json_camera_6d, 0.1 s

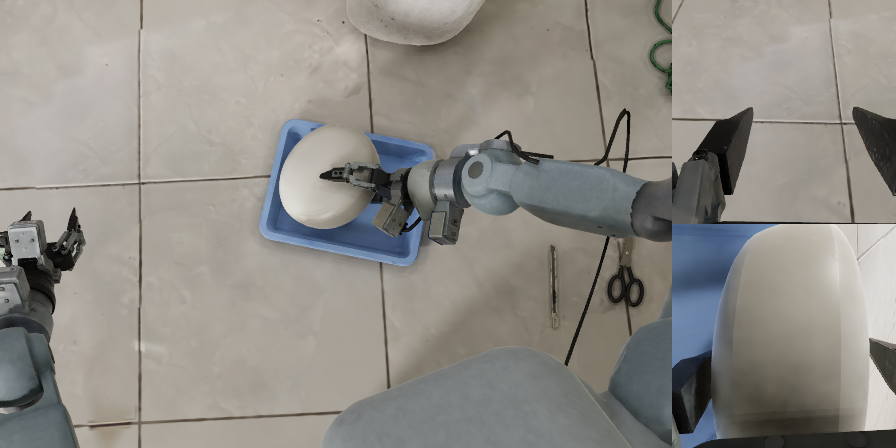R 4 -63 1427, -78 -2 63, -59 -32 -74, 90. L -420 -15 1266, -9 -64 76, 100 -9 4, 64. Camera 1453, 0 -24 -97
{"right": {"position": [0.004, -0.063, 1.427], "rotation": [-0.216, 0.946, -0.240, -0.592, -0.322, -0.739], "gripper": 0.090}, "left": {"position": [-0.420, -0.015, 1.266], "rotation": [-0.038, -0.762, -0.646, 0.995, -0.085, 0.042], "gripper": 0.064}}

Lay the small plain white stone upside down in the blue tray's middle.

{"right": {"position": [0.006, -0.061, 1.428], "rotation": [-0.216, 0.947, -0.239, -0.598, -0.322, -0.734], "gripper": 0.091}, "left": {"position": [-0.420, -0.015, 1.266], "rotation": [-0.038, -0.762, -0.646, 0.996, -0.085, 0.041], "gripper": 0.064}}
